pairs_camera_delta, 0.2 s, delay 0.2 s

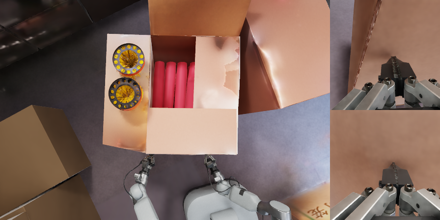R 295 289 1375, -35 -86 38, 84 -46 -28, 0. L -79 281 1298, 32 -76 57, 92 10 -38, 0. Camera 1794, 0 -8 -100

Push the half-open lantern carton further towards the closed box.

R: position x=+0 y=+7 z=+3 rotation rx=+0.0 ry=-0.1 rz=+0.2 | L: position x=-1 y=+9 z=+5
